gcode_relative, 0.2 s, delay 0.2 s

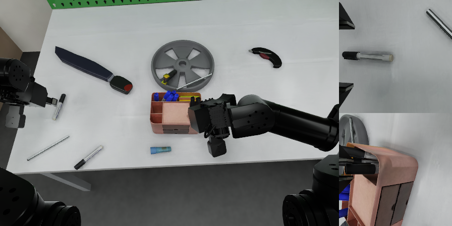R 374 -75 136, 59 23 -78, -30 95 5, 18. L 461 507 90, 26 -3 -96, 14 99 0, 74. Camera -1 -1 857, 46 2 -89, -3 -100 -4

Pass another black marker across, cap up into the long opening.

T1 G91 G1 X5.8 Y0.0 Z-0.7 A0.5 B1.7 C-0.1 S0.0
T2 G91 G1 X0.0 Y0.0 Z0.0 A0.0 B0.0 C0.0 S74.7
